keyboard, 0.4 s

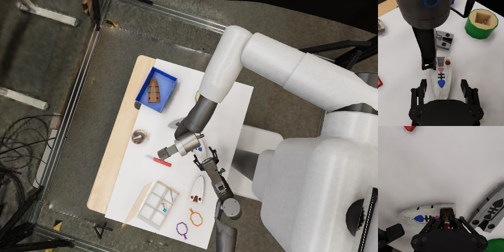R -2 876 -19, 2 100 0, -48 1 88, 8. L 56 830 -70, -35 62 70, 89 -1 46, 68. Camera 927, -1 100 6, 100 1 0

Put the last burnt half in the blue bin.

R> z9 L> f1
